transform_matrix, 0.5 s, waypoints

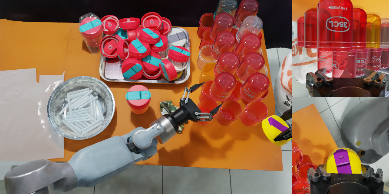R 339 -366 268, -23 52 -82, -76 43 49, 82. L 503 -228 153, 58 -81 -1, 81 58 0, 92. Camera 115 2 1086, 37 0 -93, -1 -100 0
right matrix: -0.603 -0.764 -0.231 0.339 -0.739 0.426 0.521 -0.366 -0.300 0.485 -0.821 0.268; gripper: 0.082
left matrix: -0.008 0.815 0.579 0.503 0.009 0.580 -0.815 -0.228 -1.000 -0.001 -0.012 0.153; gripper: 0.092

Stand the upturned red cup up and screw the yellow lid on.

right matrix: -0.604 -0.763 -0.231 0.339 -0.739 0.427 0.521 -0.366 -0.299 0.485 -0.822 0.268; gripper: 0.072
left matrix: -0.003 0.813 0.582 0.527 -0.001 0.582 -0.813 -0.263 -1.000 -0.003 -0.001 0.148; gripper: 0.083
